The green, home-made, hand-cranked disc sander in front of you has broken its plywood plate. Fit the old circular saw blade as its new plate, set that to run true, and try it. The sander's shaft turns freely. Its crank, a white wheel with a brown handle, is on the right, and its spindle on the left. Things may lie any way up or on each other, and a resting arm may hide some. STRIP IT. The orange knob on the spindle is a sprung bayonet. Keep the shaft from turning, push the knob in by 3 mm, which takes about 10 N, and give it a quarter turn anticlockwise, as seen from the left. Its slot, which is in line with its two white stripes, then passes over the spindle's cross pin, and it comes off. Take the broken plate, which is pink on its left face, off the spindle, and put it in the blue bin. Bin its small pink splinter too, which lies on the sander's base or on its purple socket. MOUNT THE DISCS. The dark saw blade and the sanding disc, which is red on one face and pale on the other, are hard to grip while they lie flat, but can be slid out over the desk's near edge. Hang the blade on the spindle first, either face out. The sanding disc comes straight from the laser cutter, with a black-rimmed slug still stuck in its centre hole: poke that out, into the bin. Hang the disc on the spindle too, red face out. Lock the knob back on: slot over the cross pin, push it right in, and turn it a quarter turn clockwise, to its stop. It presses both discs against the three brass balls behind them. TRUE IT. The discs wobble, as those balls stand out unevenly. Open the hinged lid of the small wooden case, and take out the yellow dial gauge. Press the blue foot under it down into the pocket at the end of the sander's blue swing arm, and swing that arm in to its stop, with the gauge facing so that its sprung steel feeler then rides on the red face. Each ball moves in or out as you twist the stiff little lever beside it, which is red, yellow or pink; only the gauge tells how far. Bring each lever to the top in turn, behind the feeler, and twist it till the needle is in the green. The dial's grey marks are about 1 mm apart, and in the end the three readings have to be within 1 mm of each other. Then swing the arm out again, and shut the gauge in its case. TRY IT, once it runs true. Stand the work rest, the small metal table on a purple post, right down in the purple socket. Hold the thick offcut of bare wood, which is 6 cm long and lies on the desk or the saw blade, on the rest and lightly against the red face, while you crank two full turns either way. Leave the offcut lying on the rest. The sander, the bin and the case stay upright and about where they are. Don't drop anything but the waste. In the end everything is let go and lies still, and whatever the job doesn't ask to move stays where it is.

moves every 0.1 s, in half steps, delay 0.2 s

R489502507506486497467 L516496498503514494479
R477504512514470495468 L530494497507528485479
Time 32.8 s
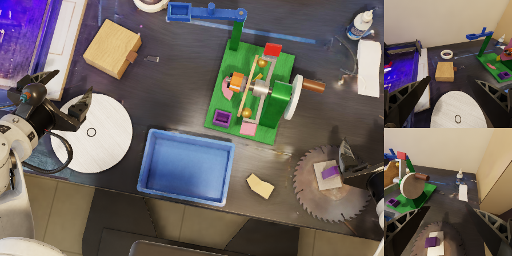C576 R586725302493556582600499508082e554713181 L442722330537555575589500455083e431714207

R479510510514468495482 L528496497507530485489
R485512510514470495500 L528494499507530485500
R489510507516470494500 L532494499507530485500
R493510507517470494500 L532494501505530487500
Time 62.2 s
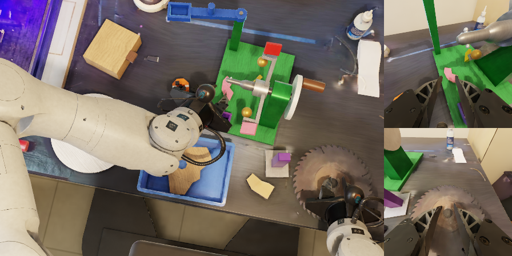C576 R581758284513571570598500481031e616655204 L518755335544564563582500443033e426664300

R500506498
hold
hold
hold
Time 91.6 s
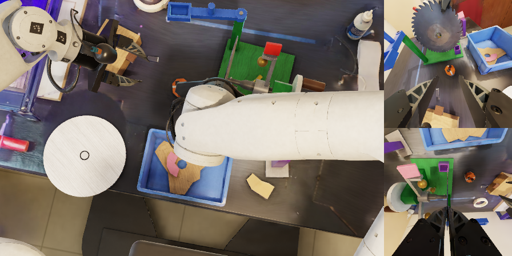C576 R516719324516584551404501529002e570618275 L477735338575566495471526408048e394659279

R510500495
R510500495
R510500497
R512500497
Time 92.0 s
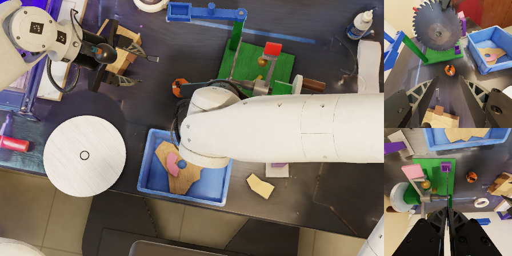C576 R518719324515584551404500528002e571618274 L477735338575566495471526408048e394659279

R512500497
R514500497
R518500496
R514500497
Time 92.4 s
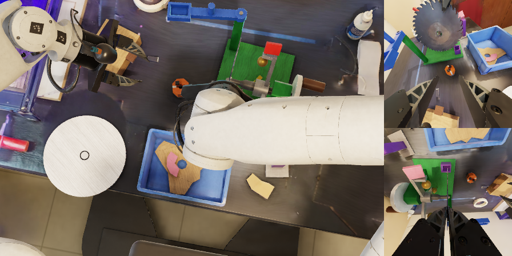C576 R519719323514585551404500527002e573618273 L477735338575566495471526408048e394659279

R508500495
R510500497
R510500497
R510500495
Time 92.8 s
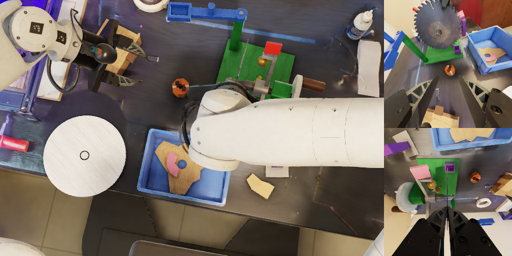C576 R522719323516584551404501528002e574617272 L477735338575566495471526408048e394659279

R508500495
R506500497
R506500497
R508500495
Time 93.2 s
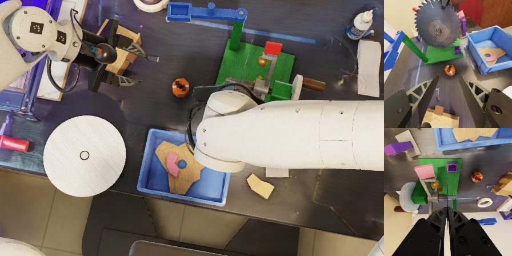C576 R524719322516584551404501529002e576617271 L477735338575566495471526408048e394659279

R510500495
R510500497
R510500497
R510500497
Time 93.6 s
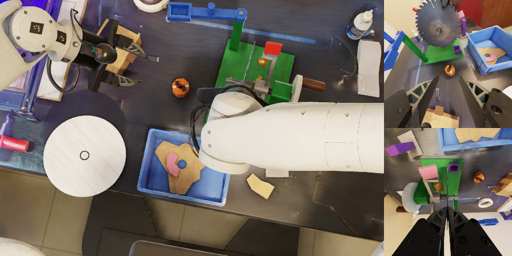C576 R525719321515585551404500528002e577617270 L477735338575566495471526408048e394659279

R512498497
R516498496
R516498496
R500500500500500500498
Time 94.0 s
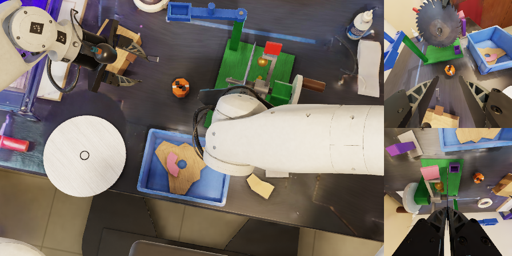C576 R526719321514585552404499527002e578617269 L477735338575566495471526408048e394659279

R500500500
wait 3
R508500497
R510502497
R514502497
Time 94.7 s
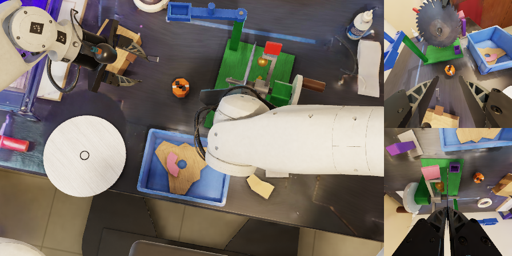C576 R526719321513584552404499527002e579617269 L477735338575566495471526408048e394659279

R514500497
hold
hold
hold
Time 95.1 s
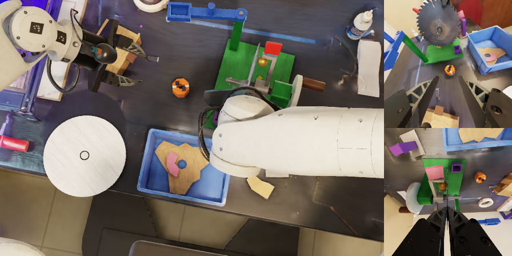C576 R528719321514584552404499527002e580617268 L477735338575566495471526408048e393659279

hold
R502502498500500500514 L489498473493494495477
R502502500500500500513 L476496444487486489477
R498502498500500500508 L470500447487486489487
R492478483 L468500445485488490500
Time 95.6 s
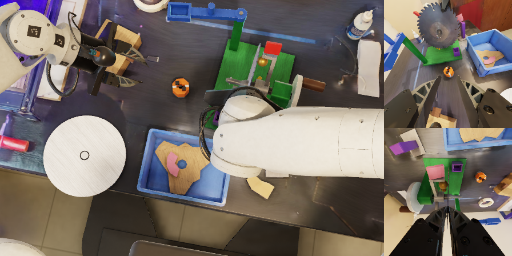C576 R528719321514584552404499527009e581616268 L477734335577564495474524406033e392658276

R489454467 L470496439485486488500
R487452471 L470500447487488489500
R495470472495502509500 L470498447485486490500
R503484468490508515500 L468494441483482488500
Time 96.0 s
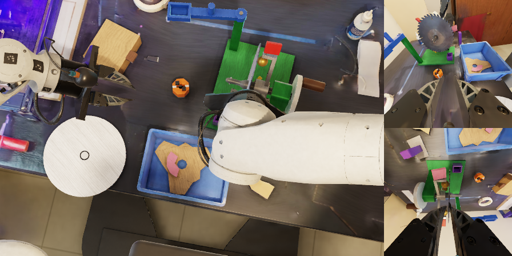C576 R528713317515584552404500528013e582614265 L471733324583556496485516402026e385657266

R502490476491506511500 L471500455487486491500
R505502475490508515500 L467498455489484491500
R515514468484514524500 L464488447485478488500
R510512479488510515500 L470498463487486495500
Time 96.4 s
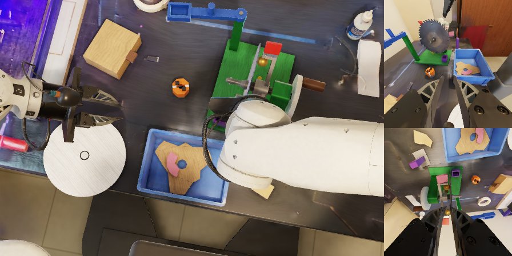C576 R529710312511588547405495532013e587613260 L466733315587550499494508400026e381655257

R510512479488510515500 L473494469491484495500
R515516470484514524500 L466486459487478489500
R521518466481516528500 L455490452483472488500
R518520464479516526500 L457488456485470488500
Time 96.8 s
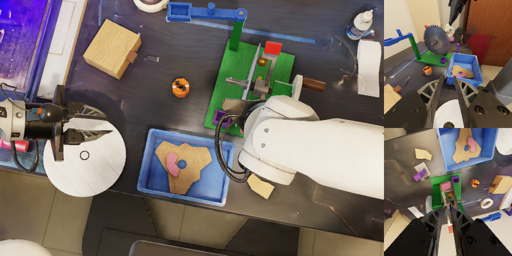C576 R532712307502593537411485542013e597618253 L460730306590543508509499400026e377650246

R519518466481518526500 L464490462487470487500
R521518468481518526500 L468492465487472487500e501462470
R521518468481518526500 L475494468487474487500e504464479
R519516468481518526500 L476500466485476488500
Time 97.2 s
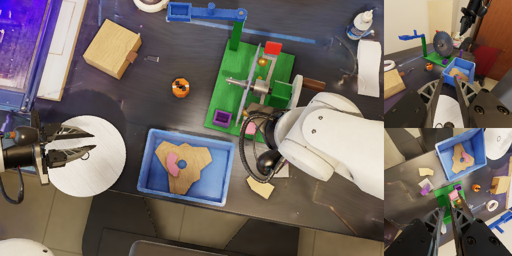C576 R537715300487596524420476555013e607626242 L452726299591535523529487405026e376644234

R519516468481518528500 L481498472488474485500
R521516468481518528500 L483498474488474485500
R521518468481518526500 L487500471486474483500
R521518468481518526500 L487502473488472483500
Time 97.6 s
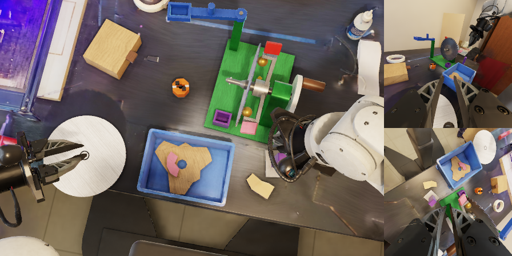C576 R541718293471595513434470568013e614635229 L448725293589527537543476413026e377639231

R521516468481518526500 L491506473488474481500
R523516469481518526500 L495508470488474481500
R521516470481518526500 L501510470488478481500
R521516470481520526500 L503510472488480479500
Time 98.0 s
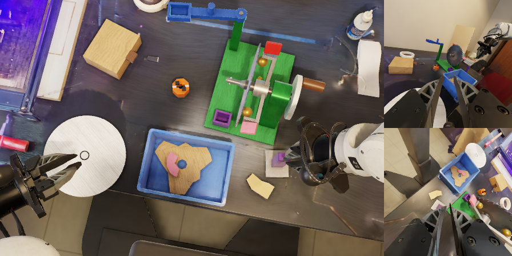C576 R546721286454589505449469580013e616644218 L446725289583519553556463425026e377639230

R512510483488512515500 L505512473490480479500
R504506496496504504500 L505516471488480479500e496536500
L507518469488482477500e497544456
L506510483494480477500
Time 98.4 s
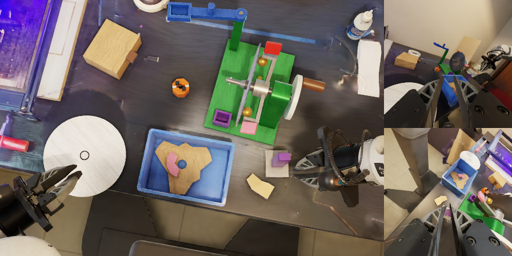C576 R549724282443582501461472588013e617649210 L446726283576511565560449438026e376644233

L507508491498478476500
L509510487496480476500e511552427
L507512489496480476500e522550399
L503514490494478477500
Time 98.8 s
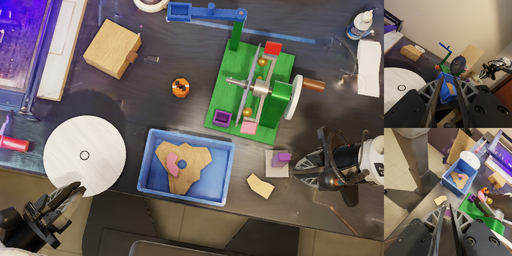C576 R549724282443582501461472588013e617649210 L447730277568505574558435451026e377653225

L501518488494478477500
L502522484491478475500e548548401
L500526482491478473500e556546402
L496526484491476473500
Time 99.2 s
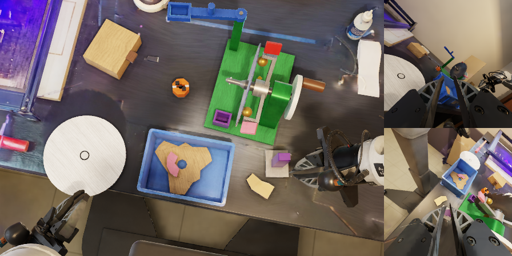C576 R549724282443582501461472588013e617649210 L448734273557499582551422463026e382662208

L498532484489480473500
L500532484491482475500
L497534488492484477500e546538459
L495534490491484475500e545534465
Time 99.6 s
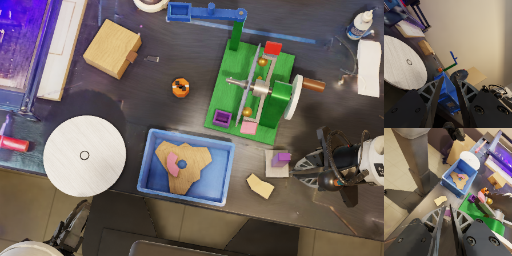C576 R549724281443582501462472588013e617649210 L448740269544496590539411476026e392671193

L487536495492482477500
L488540497490486477500
L476548504489486475500
L469552511489486475500
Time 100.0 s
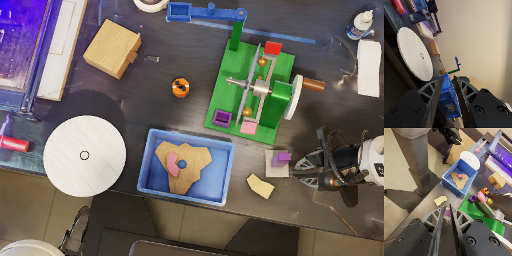C576 R549724281443582501462472588013e617649210 L446747267533495594525404487026e400678188

L473544513492490481500e531532493
L479534512495494486500e527524493
L477528512495494490500
L481522512497494492500
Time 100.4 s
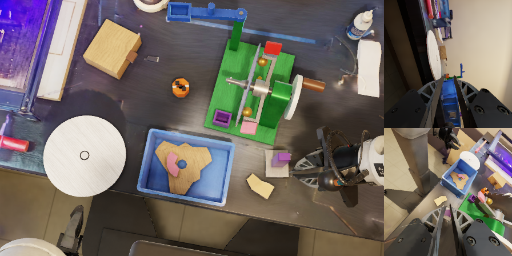C576 R549724282443582501462472588013e617649210 L440757269525498597510401495026e405684187

L487518511497496494500
L491514509497498494500
L491512507497498494500
L492510505
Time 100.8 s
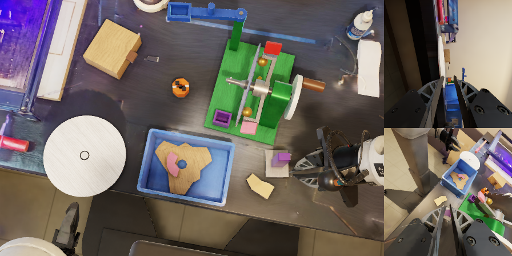C576 R549724282443582501462472588013e617649210 L436761271522499597504400498026e407687187

L494508505500498498500e514508495
L494508505500498496500e515506492
L494508505
L494508505498498498500
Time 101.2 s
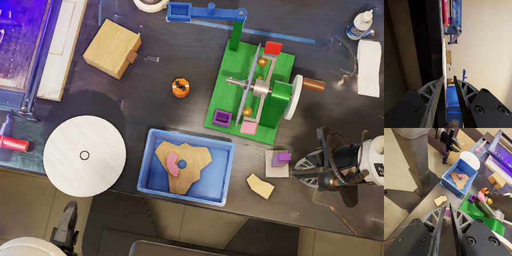C576 R549724282443582501462472588013e617649210 L435763271521499598501400499026e408688187

L496506504
hold
hold
hold
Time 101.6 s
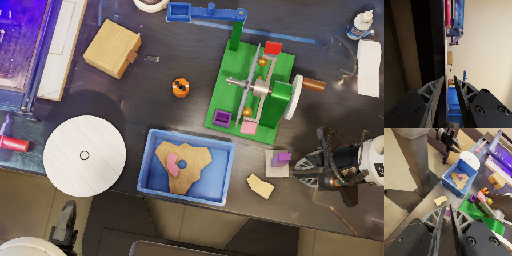C576 R549724282443582501462472588013e617649210 L434764272520500598500400500026e409689187

hold
R502500500e500500500
R506500501500502500500e500502496
R510500503500506498500e499504492
R514502503498508498500e499506488
R517502504498510498500e499508486
R519502506500514500500e498512480
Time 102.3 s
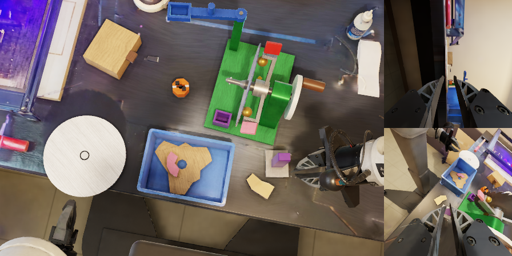C576 R550724282443582503463472589013e617650209 L434764272520500598500400500026e409689187

R519502506500514500500e498516478
R515504507498514500500e496518480
R511502509498516502500e496526482
R507502509498516504500e494538481
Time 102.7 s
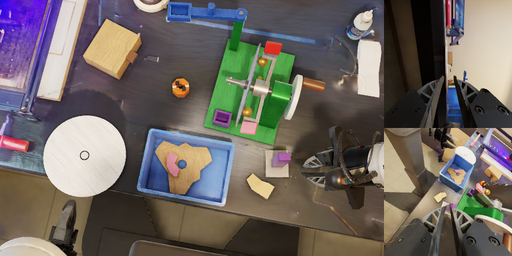C576 R553724283443582507472473592013e616653205 L434764272520500598500400500026e409689187

R497500514499514506500e495544486
R488498519501512508500e493544495
R480498518499510510500e492544499
R470496519499508510500e493548507
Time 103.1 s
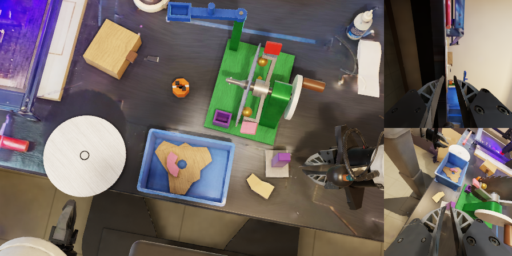C576 R553725285441580512483473595013e615659202 L434764272520500598500400500026e409689187

R458494522499506510500e492550517
R446492522499500510500e491550527
R438488521499496510500e490548539
R432484521499492510500e491542547
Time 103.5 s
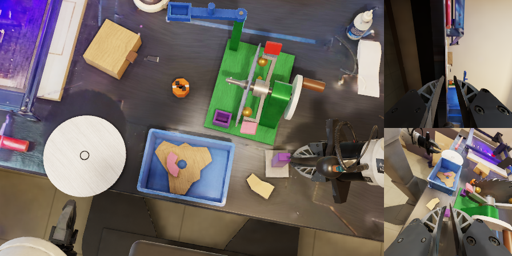C576 R546724288436576514490474596013e613669204 L434764272520500598500400500026e409689187

R428482520501490508500e490536557
R425480516500486504500e489530566
R423478510500482500500e488522574
R424478508500480498500e488512578
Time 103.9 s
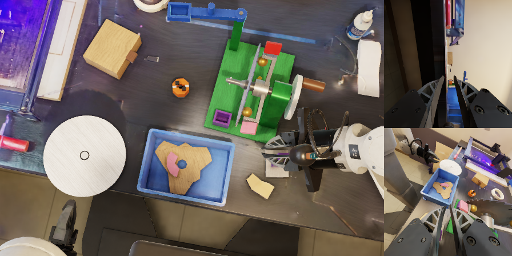C576 R532721292431572509486474595013e611677214 L434764272520500598500400500026e409689187

R430482503501480494500e488500580
R438486498501480490500e488490580
R447488493503478486500e486480580
R457492492504478481500e486472576
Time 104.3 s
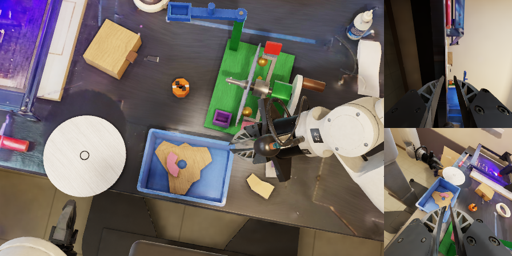C576 R516717293432573500472475593013e608679230 L434764272520500598500400500026e409689187

R467496491504480479500e485464572
R475500491504482477500e485458566
R487504493504484477500e484454560
R495506494504486477500e485452552
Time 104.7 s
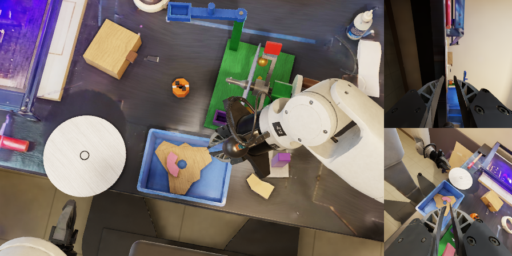C576 R507716290442581491456478587013e605674245 L434764272520500598500400500026e409689187

R504508498504490476500e485452546
R508508499505492475500e484454540
R512508503506492479500e487458531
R512506501504494481500e488462523
